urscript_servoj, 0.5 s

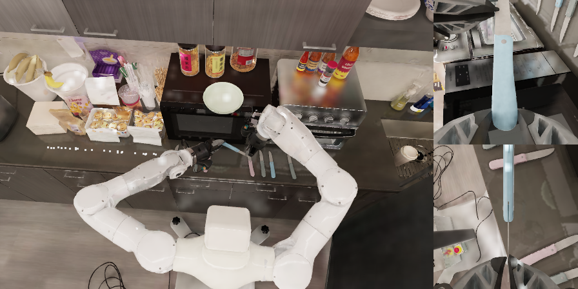R joints 28 -58 -22 -77 51 56 75, 460 -74 216, -6 27 -96, 94 -30 -15, 1. L joints -1 -23 12 -118 11 -1 -4, 492 37 221, 60 -76 -25, -7 26 -96, 20. Camera -84 34 1216, 50 3 -87, 10 -100 2
servoj([0.4952, -1.0081, -0.3880, -1.3499, 0.8961, 0.9759, 1.3049]) # right
rq_move(251) # right
servoj([-0.0163, -0.3986, 0.2144, -2.0542, 0.1895, -0.0103, -0.0753]) # left
rq_move(188) # left

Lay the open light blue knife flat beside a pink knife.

servoj([0.4961, -1.0081, -0.3894, -1.3507, 0.8964, 0.9759, 1.3020]) # right
rq_move(255) # right
servoj([-0.0183, -0.4001, 0.2110, -2.0541, 0.1895, -0.0176, -0.0725]) # left
rq_move(255) # left
